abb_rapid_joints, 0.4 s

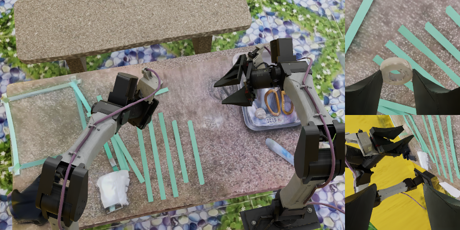R joints -8 99 77 -46 -60 41, 357 -201 209, 31 83 -46, -41 -32 -85, 68. L joints -31 112 84 -28 15 14, 384 34 89, 33 -51 -80, -78 -62 7, 41. Camera -106 49 1212, 39 -8 -92, -21 -98 0
T_ROB_R: MoveAbsJ [-8.1,99.4,76.9,-45.7,-60.5,40.9], vmax, fine, tool0;
T_ROB_R: g_MoveTo 68.2;
T_ROB_L: MoveAbsJ [-31.4,112.2,84.4,-27.8,15.2,14.2], vmax, fine, tool0;
T_ROB_L: g_MoveTo 40.9;

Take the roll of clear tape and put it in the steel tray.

T_ROB_R: MoveAbsJ [-1.0,96.2,63.8,-16.0,-62.7,67.4], vmax, fine, tool0;
T_ROB_R: g_MoveTo 68.6;
T_ROB_L: MoveAbsJ [-28.4,106.2,68.1,17.4,40.2,-14.5], vmax, fine, tool0;
T_ROB_L: g_MoveTo 0.0;
